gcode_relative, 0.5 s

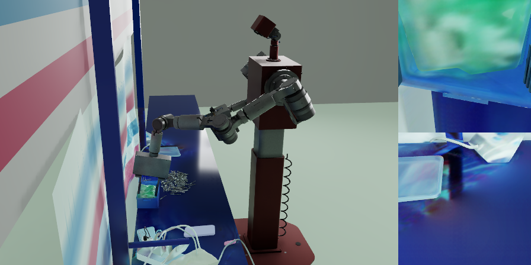R 286 -386 144, 93 0 -37, -1 -100 -3, 74. L 585 290 68, 18 -1 -98, -98 3 -18, 62. Camera 518 1777 866, -9 -93 -34, -100 10 0

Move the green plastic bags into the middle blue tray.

T2 G91 G1 X2.7 Y3.7 Z-3.4 A0.1 B-0.2 C-0.1 S61.4
